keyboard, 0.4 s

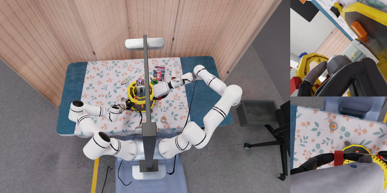R 83 964 506, 5 99 -16, -97 1 -24, 17, tips -7 99 115, -21 114 146, -26 82 95, -39 82 75, -57 86 66. L -83 1137 562, 91 12 40, -37 67 65, 45, tips 18 90 121, 37 135 141, 39 81 90, 54 82 79, 65 87 60. Camera 1245, -1 88 48, 100 2 0

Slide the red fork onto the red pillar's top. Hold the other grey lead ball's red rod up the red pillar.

R> a12 f6 s1 x9 L> d1 f1 s1 x10
